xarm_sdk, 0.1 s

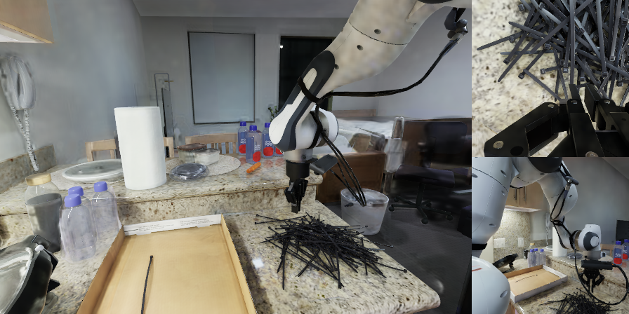R 557 -78 69, -1 0 -100, -44 90 0, 13. Camera 21 402 426, 87 -43 -25, -44 -90 -2
arm.set_servo_cartesian([556.7, -77.8, 69.2, 179.8, -0.8, -153.8])
arm.set_gripper_position(122)

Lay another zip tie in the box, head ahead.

arm.set_servo_cartesian([561.4, -79.1, 70.3, 179.9, -0.2, -152.2])
arm.set_gripper_position(130)
